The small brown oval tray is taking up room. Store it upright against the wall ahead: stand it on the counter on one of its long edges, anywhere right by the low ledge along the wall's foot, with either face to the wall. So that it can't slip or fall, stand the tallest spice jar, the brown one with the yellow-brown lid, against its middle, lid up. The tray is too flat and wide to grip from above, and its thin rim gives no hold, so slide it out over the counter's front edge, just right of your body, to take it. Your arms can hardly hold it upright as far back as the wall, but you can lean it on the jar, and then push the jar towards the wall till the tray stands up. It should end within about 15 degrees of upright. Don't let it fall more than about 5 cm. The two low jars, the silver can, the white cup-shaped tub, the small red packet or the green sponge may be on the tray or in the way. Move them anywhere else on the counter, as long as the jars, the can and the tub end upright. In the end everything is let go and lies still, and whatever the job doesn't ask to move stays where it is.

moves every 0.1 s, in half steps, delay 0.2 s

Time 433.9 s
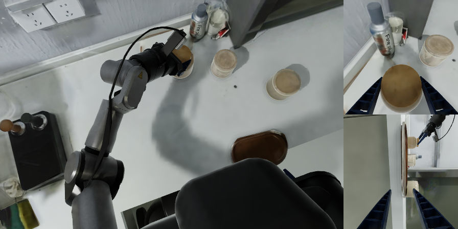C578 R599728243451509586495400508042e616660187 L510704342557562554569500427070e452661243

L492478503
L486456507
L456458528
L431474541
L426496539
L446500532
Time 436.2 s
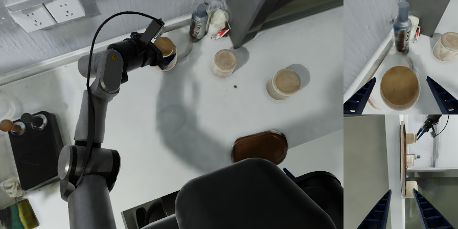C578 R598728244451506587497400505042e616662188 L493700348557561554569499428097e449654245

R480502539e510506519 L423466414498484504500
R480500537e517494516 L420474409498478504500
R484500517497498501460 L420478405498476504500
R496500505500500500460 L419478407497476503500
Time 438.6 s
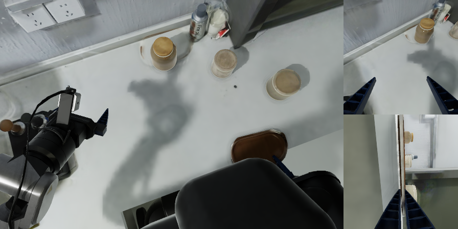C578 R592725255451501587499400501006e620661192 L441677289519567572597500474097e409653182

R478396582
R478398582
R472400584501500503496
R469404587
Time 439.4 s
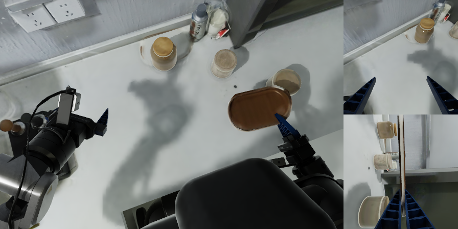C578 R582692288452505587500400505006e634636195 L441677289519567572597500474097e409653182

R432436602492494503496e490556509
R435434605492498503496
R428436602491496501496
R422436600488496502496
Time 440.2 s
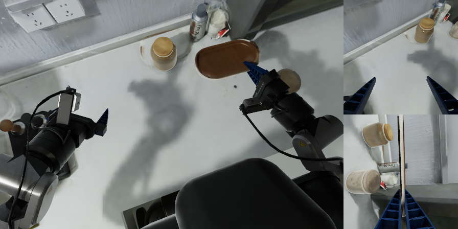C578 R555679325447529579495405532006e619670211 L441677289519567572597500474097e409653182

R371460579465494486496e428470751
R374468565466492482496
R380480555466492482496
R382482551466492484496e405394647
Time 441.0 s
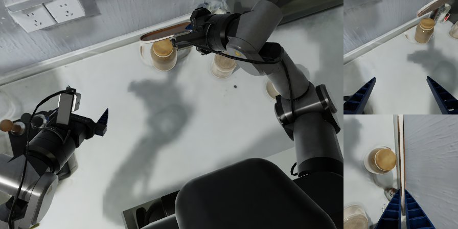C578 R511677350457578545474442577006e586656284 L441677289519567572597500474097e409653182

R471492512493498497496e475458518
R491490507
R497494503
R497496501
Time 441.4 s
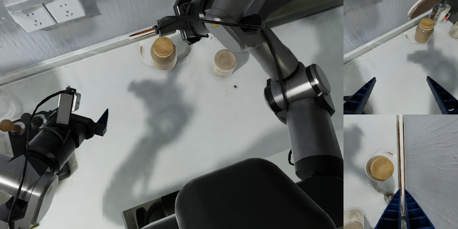C578 R503676354460584536470451582006e576645290 L441677289519567572597500474097e409653182

R497496501
R497496501
R496496500
R496496500
R497496501
R497496501
R496496500
R496496500
R496496500
R493526512497500501496
R488554523496500500496
R489578526493500497496
R487586527493500497496e475492503
R486582529493502497496e471488503
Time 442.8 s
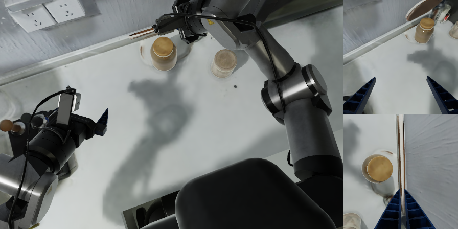C578 R502683357460585535470452583006e574645290 L441677289519567572597500474097e409653182

R494574530493500495496
R490554520
R490536513
R490528513
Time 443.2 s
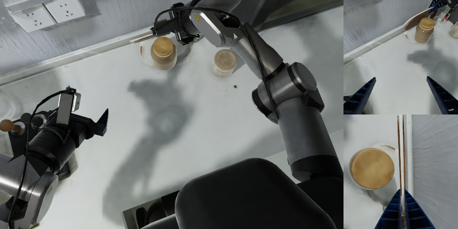C578 R500699363462587530469457585006e567644290 L441677289519567572597500474097e409653182

R490528513
R491516505497500501526
R494504500497500501526
R496498500500500500517
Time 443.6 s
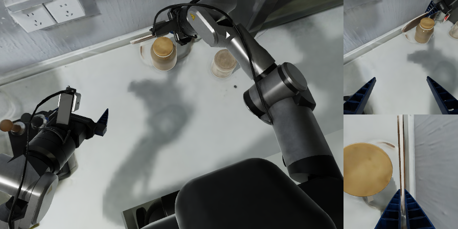C578 R499706366462588530469458585009e562644290 L441677289519567572597500474097e409653182

hold
R496500498
R496500498
R496500498
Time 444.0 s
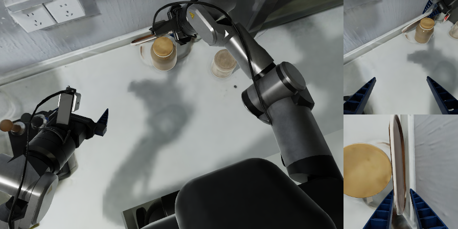C578 R499706366462588529469458585030e561643290 L441677289519567572597500474097e409653182

R496500498
R496500498
R496502498
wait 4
R513474490
R525446482
R528434473501512509506
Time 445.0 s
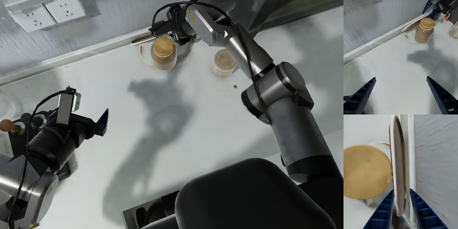C578 R499705365462588529469458585030e562643290 L441677289519567572597500474097e409653182

R525436460498526516506
R517464459495532517511
R504484463495536522508
R500494459495538524511e554522485
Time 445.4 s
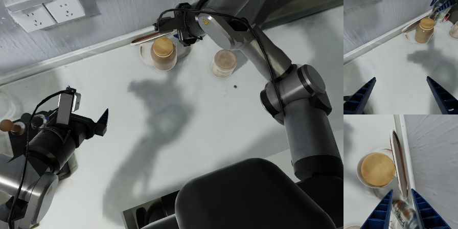C578 R503692359459585533485458590037e575647290 L441677289519567572597500474097e409653182

R501496460493538523508e551516486
R503502460494536521510
R501506460495538522506
R500514459495538524507
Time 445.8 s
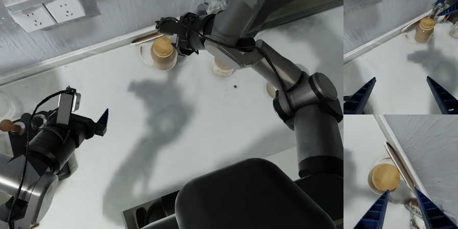C578 R503690351456579542520463591051e584652286 L441677289519567572597500474097e409653182

R494522457493538523505e517534474
R498536456491538522500e514536471
R498542458494536521500
R497552455493538523500
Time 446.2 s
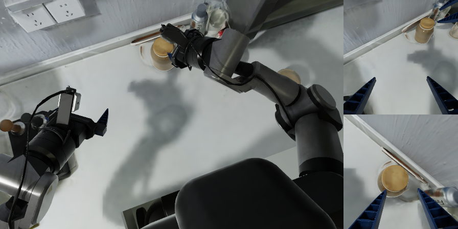C578 R503693344457574552553473581060e587661280 L441677289519567572597500474097e409653182

R495556453492538525500
R495560453490538524500
R495562453491538522500e491542453
R493568469493526517500e496526468
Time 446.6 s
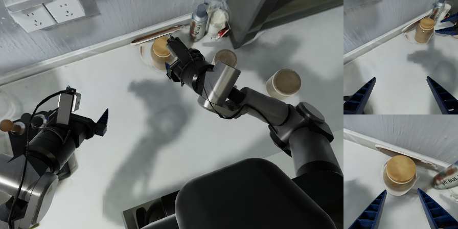C578 R502702337461568562578488562060e587672271 L441677289519567572597500474097e409653182

R492574488496514509500
R496568505497508503500
R494560509
R499532508
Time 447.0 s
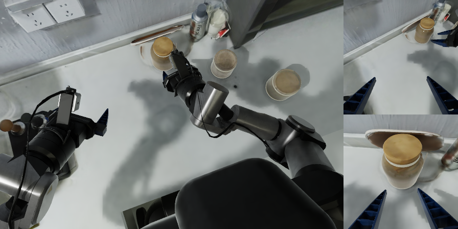C578 R501716333465566566588500547060e585678264 L441677289519567572597500474097e409653182

R505510504
R503498503
hold
hold
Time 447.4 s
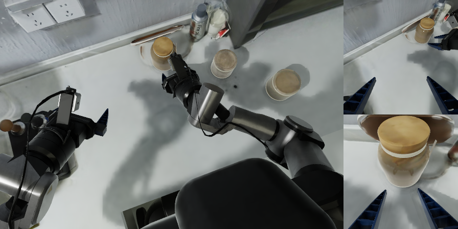C578 R500721334465567566588500547060e584678264 L441677289519567572597500474097e409653182

hold
R496500520
R488500536
R487498538
R489496528
R490498524
R490498524
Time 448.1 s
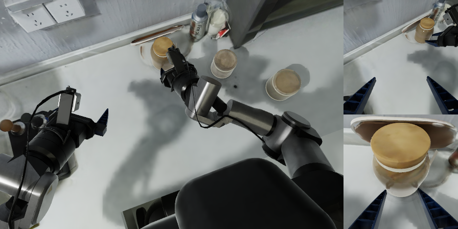C578 R498722339465567566588499547060e581677267 L441677289519567572597500474097e409653182

R489498526
R489498526
R490498524
R490498524
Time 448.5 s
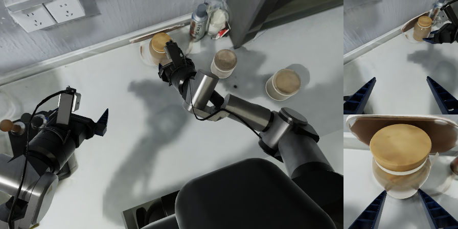C578 R497722344465567566588499547060e578675269 L441677289519567572597500474097e409653182

R489498526
R489498526
R494496515
R497498503
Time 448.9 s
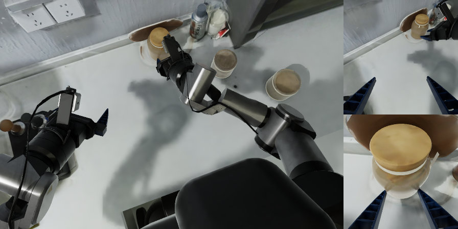C578 R495722349465567566588499547060e576673271 L441677289519567572597500474097e409653182

hold
hold
R506496481
R513492462
R527480455
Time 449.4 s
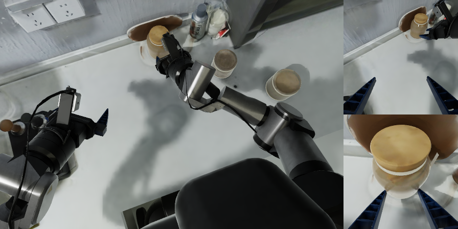C578 R494721350465567566588500547060e575673272 L441677289519567572597500474097e409653182

R534468453
R539456458
R542450461
R535456471
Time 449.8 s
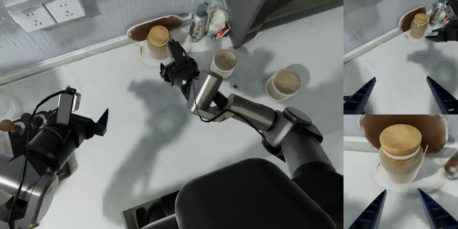C578 R500716341465567566588500547060e582675269 L441677289519567572597500474097e409653182

R529466477
R515482489
R505496498
hold
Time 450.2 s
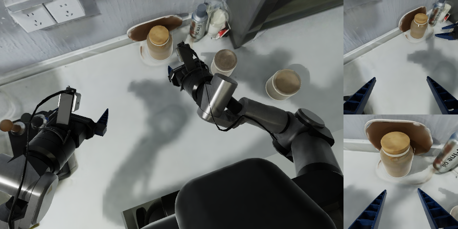C578 R506708335465567566588500547060e589674268 L441677289519567572597500474097e409653182

hold
hold
hold
hold
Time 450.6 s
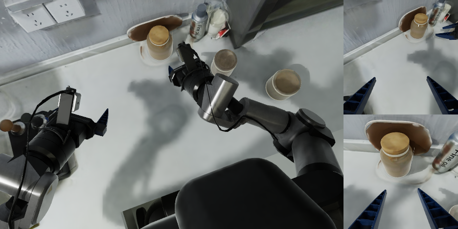C578 R506708335465567566588500547060e589674268 L441677289519567572597500474097e409653182

hold
hold
hold
hold
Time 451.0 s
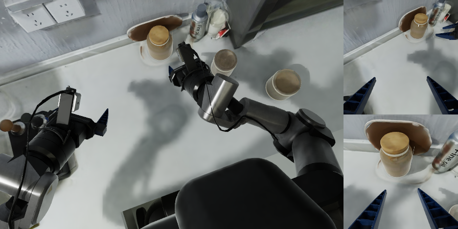C578 R506708335465567566588500547060e589674268 L441677289519567572597500474097e409653182

hold
hold
hold
hold
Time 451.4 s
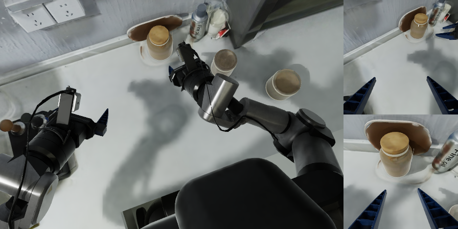C578 R506708335465567566588500547060e590674268 L441677289519567572597500474097e409653182

done
